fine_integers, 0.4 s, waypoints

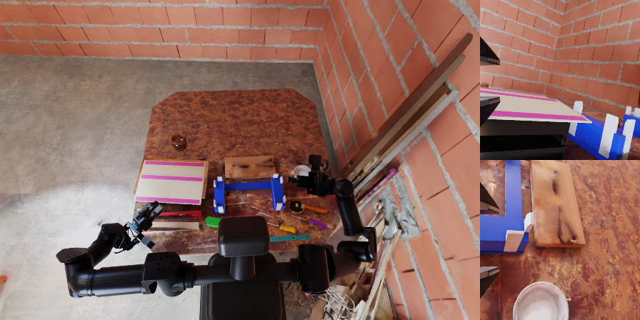R 442 -277 173, 49 35 -80, 5 -93 -38, 56. L 345 396 142, 76 -65 1, -13 -16 -98, 34. Camera -90 4 1328, 49 -1 -87, -4 -100 -1
44239,-27659,17276,-26599,720,-7158,5630,34514,39578,14171,-9944,16652,-18519,3434

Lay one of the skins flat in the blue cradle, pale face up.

44257,-27672,17270,-26607,711,-7144,5618,34402,39355,12073,-9359,16651,-17152,3372
